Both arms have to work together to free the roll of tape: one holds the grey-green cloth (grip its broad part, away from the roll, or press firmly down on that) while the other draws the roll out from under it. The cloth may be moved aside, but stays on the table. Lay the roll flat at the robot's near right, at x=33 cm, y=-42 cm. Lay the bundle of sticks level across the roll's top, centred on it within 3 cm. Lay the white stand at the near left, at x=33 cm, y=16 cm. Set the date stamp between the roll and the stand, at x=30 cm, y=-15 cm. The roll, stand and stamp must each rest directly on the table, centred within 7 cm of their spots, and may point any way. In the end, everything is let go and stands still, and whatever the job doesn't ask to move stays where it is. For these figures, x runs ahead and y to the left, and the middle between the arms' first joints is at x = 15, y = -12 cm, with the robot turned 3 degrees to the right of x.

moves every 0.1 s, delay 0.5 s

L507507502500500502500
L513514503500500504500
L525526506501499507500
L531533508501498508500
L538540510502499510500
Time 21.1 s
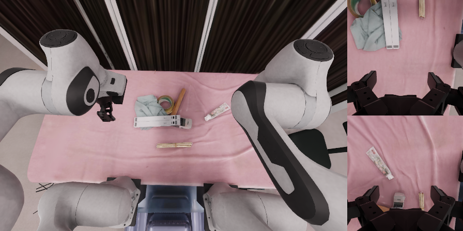C569 R568639310502600503494503400085e561557189 L443642313500600497495497400085e436556197

L541543511501499511500
L543544512502498511500
L543543512501498511500
L541542513502498511500
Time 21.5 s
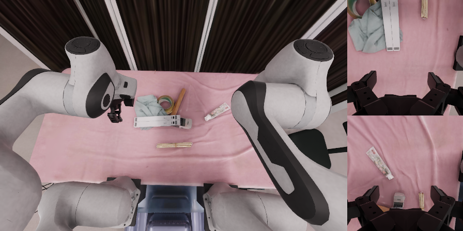C569 R568639310502600503494503400085e561557189 L450649314493600497496497400085e438554202

L540541512501498511500
L533534512501499509500
L527528510501499508500
L516517508501499506500
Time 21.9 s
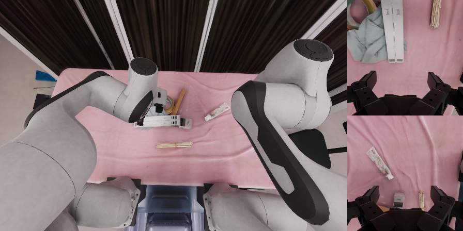C569 R568639310502600503494503400085e561557189 L467667317478598498499498400085e444550220

L512511504501499504500
L505503502
hold
hold
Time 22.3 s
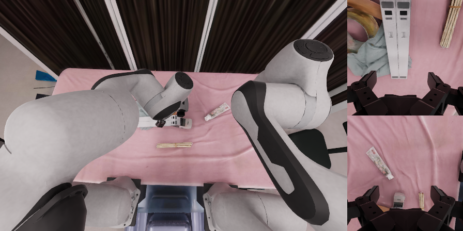C569 R568639310502600503494503400085e561557189 L483683321465594499501499400085e450550244

hold
L496509501500500500495
L493519502500500500495
L489535504
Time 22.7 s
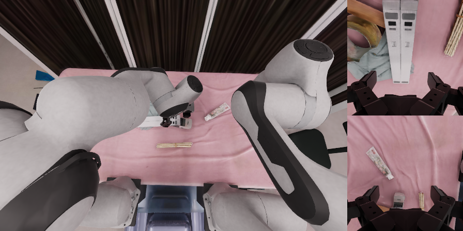C569 R568639310502600503494503400085e561557189 L487687322461592499502500400085e451552254

L487542505
L487539505
L489532504
L493521502
L495516501
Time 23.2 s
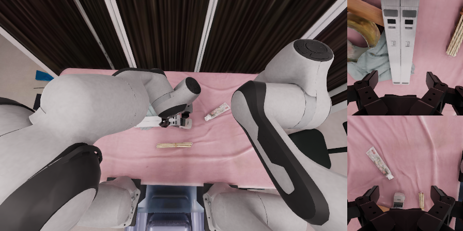C569 R568639310502600503494503400085e561557189 L484693323460592499502500400080e451554259

L496513500
L496513500
L498509500500500500460
L500504500500500500460
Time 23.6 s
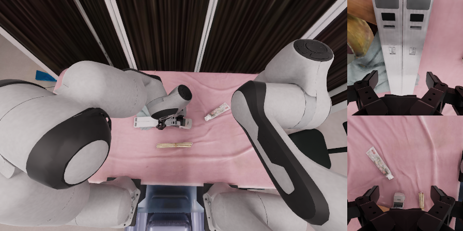C569 R568639310502600503494503400085e561557189 L479706324461592499502500400080e450558269

L501500501500500500460
L501500500500500500460
L500501500500500500460
L500501500500500500460
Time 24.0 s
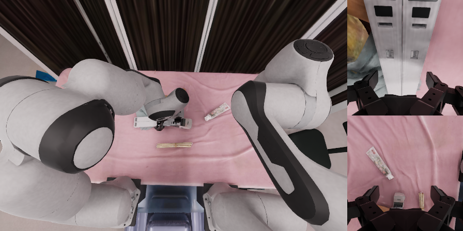C569 R568639310502600503494503400085e561557189 L477712324461592499502500400076e450561273

L500491500500500500460
L500481499
L495470494
L489466489
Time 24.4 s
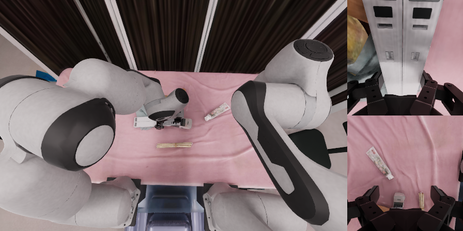C569 R568639310502600503494503400085e561557189 L477712324461592499502500400058e450561273

L487476487
L489484489
L496494494
L499498498
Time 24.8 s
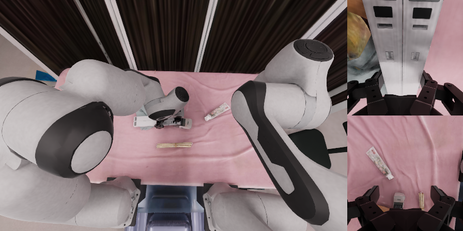C569 R568639310502600503494503400085e561557189 L477705324461592499502500400058e450558268

hold
hold
hold
L494500493500497500490
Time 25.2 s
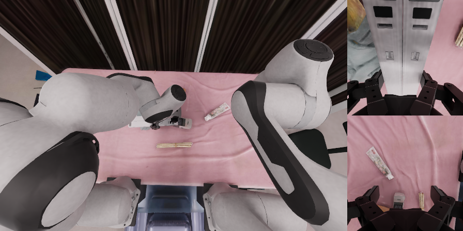C569 R568639310502600503494503400085e561557189 L473698320460592499502500400058e449553258

L486501486500494501490
R493507502 L473502473499489503490
R487514503500501499500 L466502466499486503490
R475526507 L459502459499483503490
R469532509499501498500 L457502456500481504490
R462540512499502498500 L456503455499480504490
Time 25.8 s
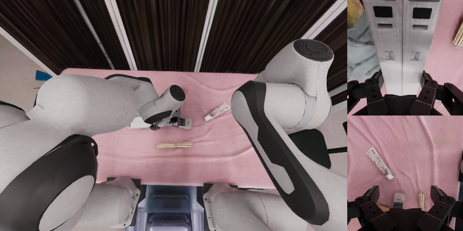C569 R568639310502600503494503400085e561556189 L470698317460592497506499400058e448552255

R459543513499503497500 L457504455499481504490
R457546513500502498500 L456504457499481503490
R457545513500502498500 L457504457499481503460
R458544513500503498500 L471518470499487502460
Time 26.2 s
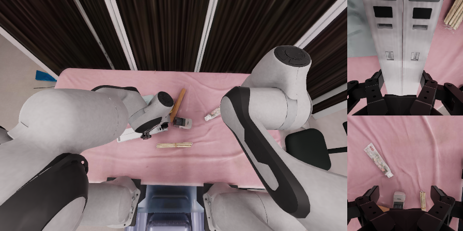C569 R561646311503600502494503400085e560555193 L457700303458590487527499404058e447550248

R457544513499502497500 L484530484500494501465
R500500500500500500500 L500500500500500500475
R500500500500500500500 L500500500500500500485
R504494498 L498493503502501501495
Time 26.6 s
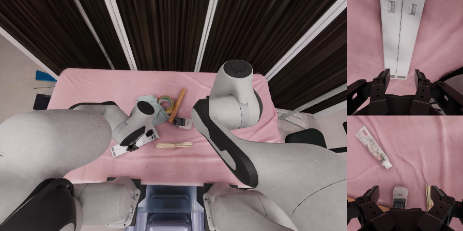C569 R544664315507600501491501400085e559550208 L438701285458587473554500416038e445549240

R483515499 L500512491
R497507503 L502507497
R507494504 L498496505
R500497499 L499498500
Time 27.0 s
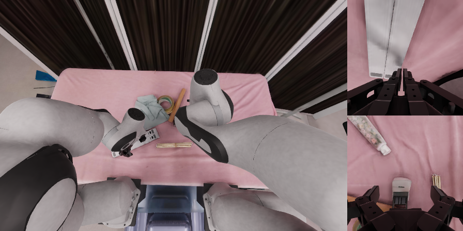C569 R535675318508600500489501401085e556548224 L433706279460586468561499421003e443550247

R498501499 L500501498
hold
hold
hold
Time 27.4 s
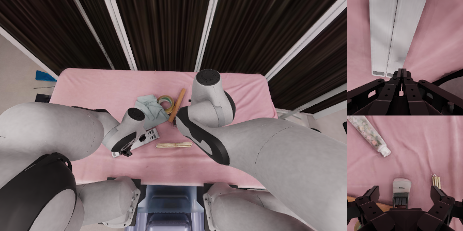C569 R534675317508600500489501401085e556548223 L433706279459586469561500421002e444549244

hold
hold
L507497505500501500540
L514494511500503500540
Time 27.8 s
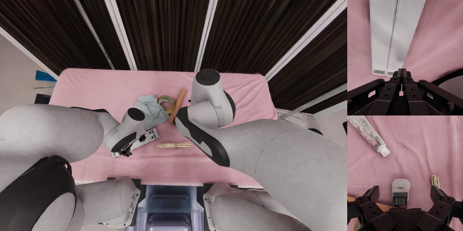C569 R533676317509600499489500401085e556549222 L433707278459586469561500421002e444549243

L525489518500505500540
L530486522499506500540
L536483526499507500540
L538482528499508500540
L535485524499507500540
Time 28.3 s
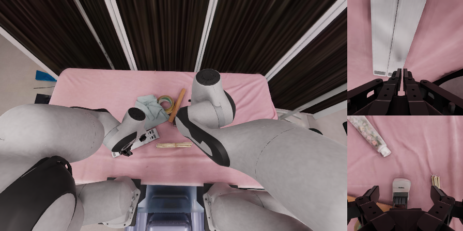C569 R533676317509600500489501401085e556548222 L434706280459586470560500420010e444549243

L528488520499505500532
L517492513499504500523
L512494509499503500514
L505497502
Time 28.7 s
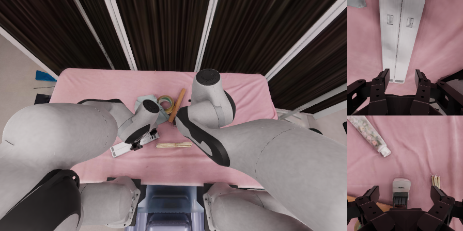C569 R533676317509600500489501401085e556548222 L447701290457586474551500414048e446549243

L502499501
hold
hold
hold
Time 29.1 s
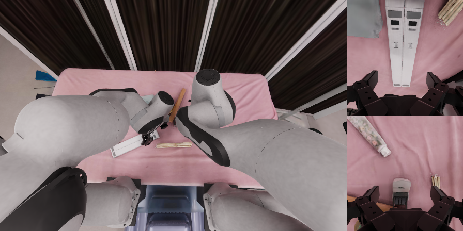C569 R533676317509600500489501401085e556548222 L458696298455586477544500410085e448550246

hold
hold
hold
hold
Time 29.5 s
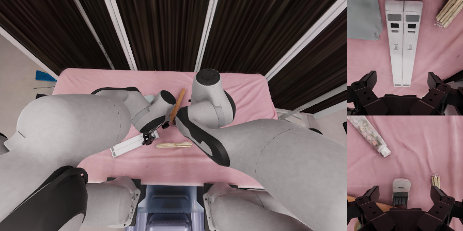C569 R533676317509600500489501401085e556548222 L458696298455586477544499410085e448550247

L496507497500500500495
L491515495500500500495
L485527493500500500495
L482533493
L483531494
L486526495
L490518497
L493514498
L494511498
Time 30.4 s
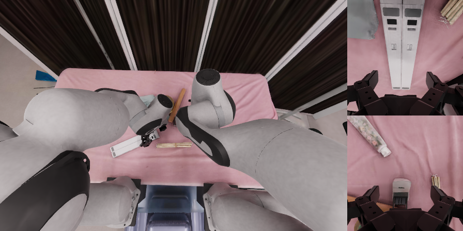C569 R533676317509600500489501401085e556548222 L453704295454586476544498410080e447552253

L494510498
L496507498501501500460
L499504499501501500460
L500501500501500500460
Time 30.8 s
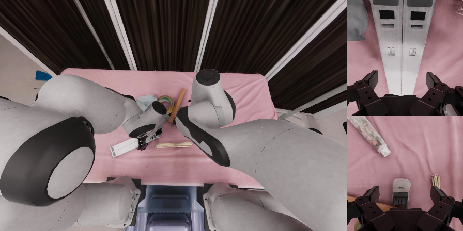C569 R533676317509600500489501401085e556548222 L449713293454586476544498410080e445555263

L500500500500500500460
L500500500500500500460
L500500500500500500460
L500491499500500500460
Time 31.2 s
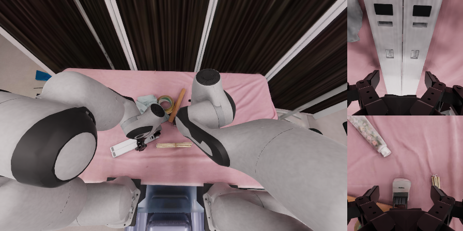C569 R533676317509600500489501401085e556548222 L447715293454586477544499410071e444556266

L499481499
L494469495
L489466490
L488475487
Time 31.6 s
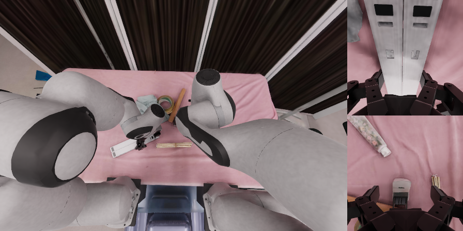C569 R533676317509600500489501401085e556548222 L447715293454586477544499410058e445556265

L490484489
L496494494
L499498498
hold
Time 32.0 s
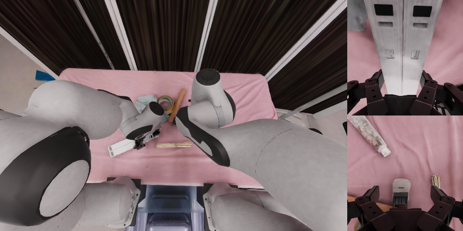C569 R533676317509600500489501401085e556548222 L446707292454586477543499410058e445552255

hold
L493499492500496500490
L485499485500491500490
R493506502 L475501476500486500490
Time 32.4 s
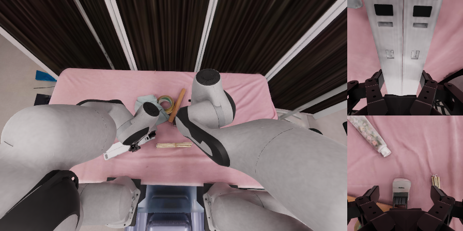C569 R533676317509600500489501401085e556548222 L443702289454586477544499410058e446549242

R487513504500501499500 L471504473500483500490
R476524508 L481518481500489500490
R472530510499501498500 L491529492501497500490
R472530510499502498500 L500529500
R475526510 L500521501
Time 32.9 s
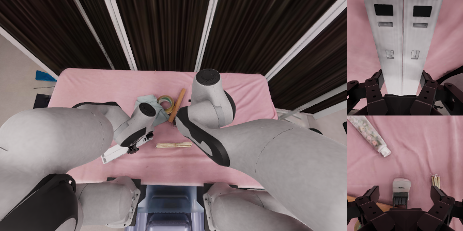C569 R533676317509600500489501401085e556549224 L439702284456586473552499414058e445549241

R482517508 L497509504
R488512505500501499500 L499507502
R495505502 L500506499
R497501500 L500505500
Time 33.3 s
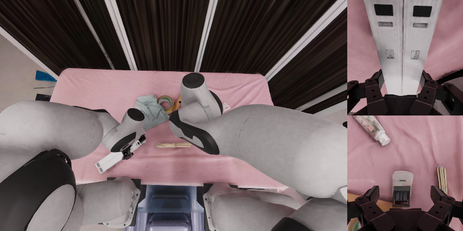C569 R523686320510599499487500401085e555549236 L433710277460586467562499421058e443550247

L499502501
hold
hold
hold
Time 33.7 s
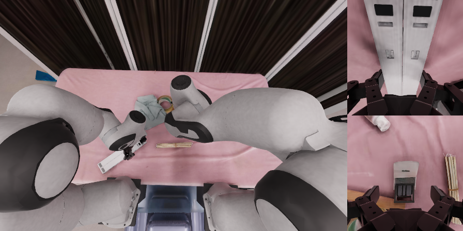C569 R516693323512599498485500401085e554552248 L433715278460586468562499421058e440552257

hold
hold
hold
hold
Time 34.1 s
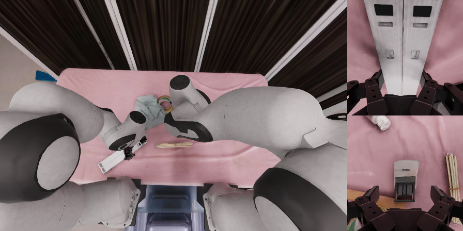C569 R516693323512599498486500401085e554552249 L432715278460586468562500421058e440553259

R501512500500501500493 L500500500500500500527
R502525500500502500493 L500500500500500500527
R503538501500503500500 L500500500500500500527
R503541502 L500500500500500500519
R502530503 L504490504500500500510
R501522503 L509481507
R502516503 L516468518501503498460
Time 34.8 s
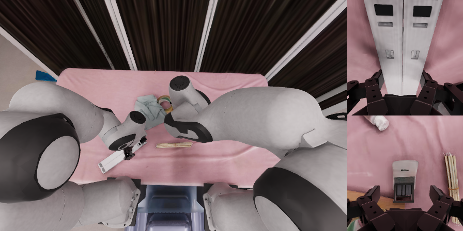C569 R517697322512599498484500401078e554554253 L432715278460586468562500421066e440553258

R502516502 L520465524502505495460
R501511502501500500460 L521469537506509488460
R500505502501500500460 L519475547508514483460
R499501502501500500460 L517482544509513483460
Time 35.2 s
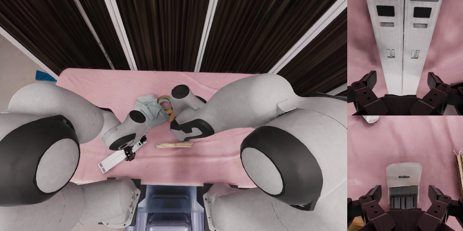C569 R518709322512599497482499402078e554558263 L433713279460586468562500422085e440552255

R500501501500500500460 L515486536507511485460
R500501501500500500460 L513490525505509490460
R500501501500500500460 L509492518503506493470
R501492501500500500460 L504497507501503497479
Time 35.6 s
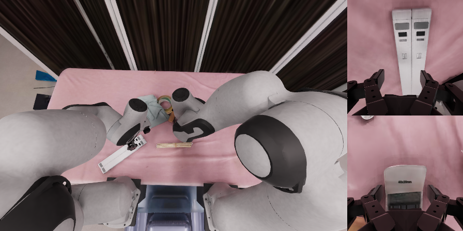C569 R518714322512599497482500402065e553561268 L442699295470594482550499413050e445549237

R501482501500500500460 L503499502500501498490
R501470498 L501501498
R500466493 L502500499
R498475488 L502500499
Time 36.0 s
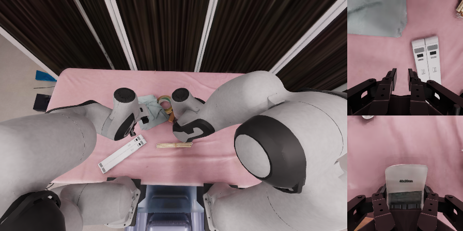C569 R518714322512599498482500402051e553560266 L446694307483598493538500408011e443548233

R496485488 L502500499
R498495492
R500498498
hold
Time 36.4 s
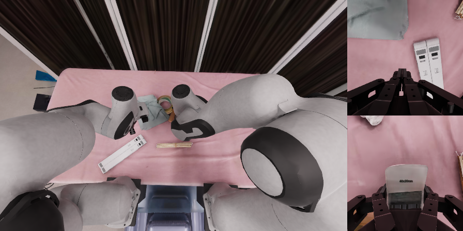C569 R518704322512599498482500402051e554557260 L446694308484598493538500407002e443548233

hold
hold
hold
R497499490500498500490
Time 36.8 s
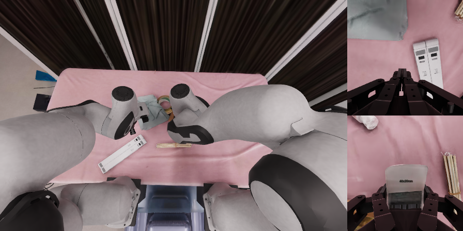C569 R517701318512599498482500402051e554554253 L446694308484598493538499407002e443548233

R495499481500495500490
R492499464500491500490
R490499456501489501490
R487500446501487501490
R485499442501485500490
R485499440500485500490
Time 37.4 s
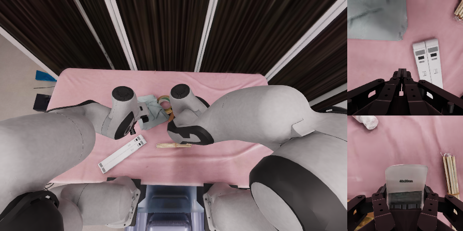C569 R517701317512599498484499401051e553553251 L446694308484598493538499407002e443548233

R485498441500485501490
R487500443500485501490
R487502444501486501490
R491516463501491500490
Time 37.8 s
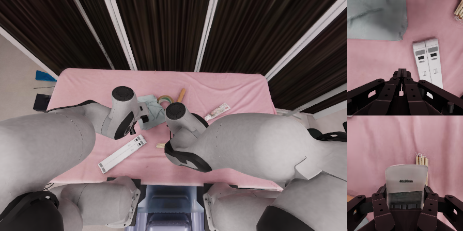C569 R512701294513599500506500400051e551550236 L446694308484598493538499407002e443548233

R495529482500496501490
R498532498
R497524501
R498512503
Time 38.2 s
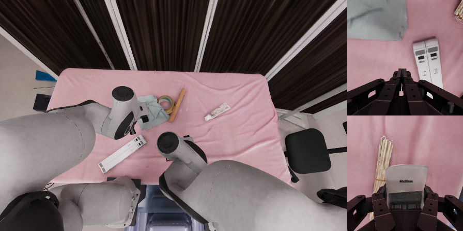C569 R506701270512599503528500404051e550549225 L446694308484598493538499407002e443548233

R498508500
R499507499
R499505500
R498502499
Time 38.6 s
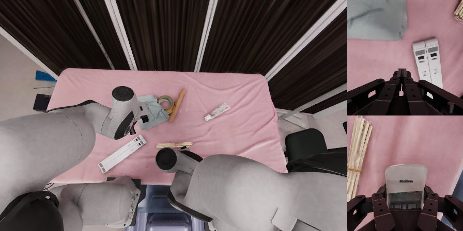C569 R505711266511599502531499405051e547551235 L446694308484598493538499407002e443548233

hold
hold
hold
R500500500500500500534
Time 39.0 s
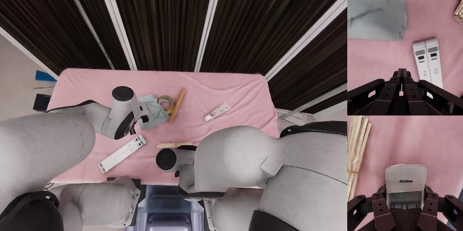C569 R505713266511599503531500405051e547552245 L446694308484598493538499407002e443548233

R500500500500500500534
R500500500500500500534
R500500500500500500526
R499489499500500500518 L504504510501501498499
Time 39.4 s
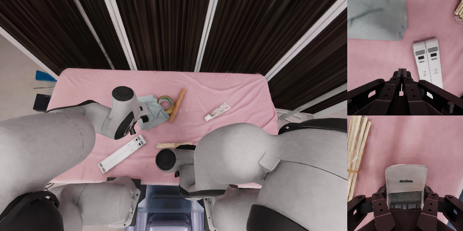C569 R505714266511599503531500405051e547553246 L446694308484598493538499407002e443548233

R497477499500500500509 L508508519501502497499
R498460507501502501500e510488405 L515515535502503494499
R498449512501503502500e524493403 L519520543502504493499
R498454535499508507500e523496441 L521521550502505492499
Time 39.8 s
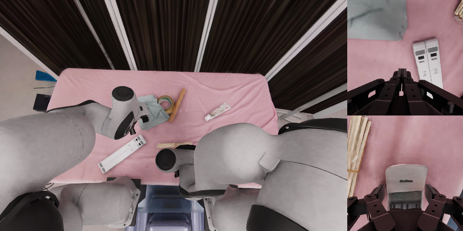C569 R505714266511599503531500405071e547552244 L446694308484598493538499407002e443548234

R499463555499511511500e517498480 L521522549502506493499
R505482565498512511500 L517519540502505494499
R509499562498512508500 L512518528501503495499
R502495562500511509500 L505519513500501497499
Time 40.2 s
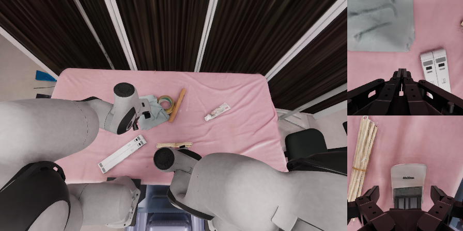C569 R504705268513599505529501404085e548550229 L452699320491600497533500406002e442550247

R500489562501511509500 L502520507
R498493561500511509483 L500516501
R498498562499512509483 L500509502
R496499565500512509487 L501503502
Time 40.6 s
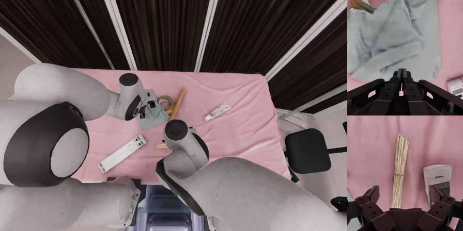C569 R505695289500600503513503401085e553549222 L458706334499600499527499404002e441555264

R494498563500511509500 L501504501
R492499562500511509500 L501506501
R491500562500511509500 L500506502
R492501555500510508500 L500505502
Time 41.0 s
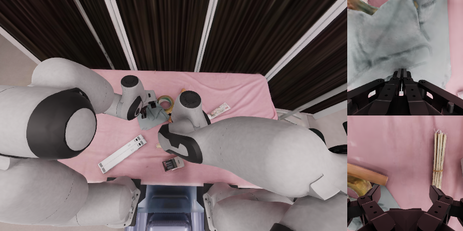C569 R505691318486599505492504400072e552551241 L459713337501600499526499404002e441559272

R494501547500509507500 L500505501
R496500531500506505500 L500505501
R497500523500504503500 L500504501
R499501509 L500504501
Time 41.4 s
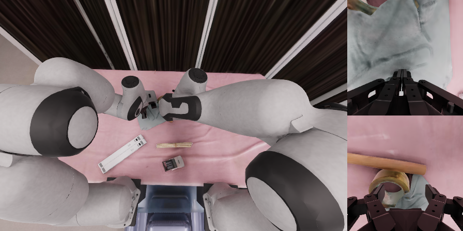C569 R502690341476597508476503403068e553555256 L459714337501600499526499404002e441560273

R500501504 L500504501
R502501500 L500504501
L500504501
L500504501
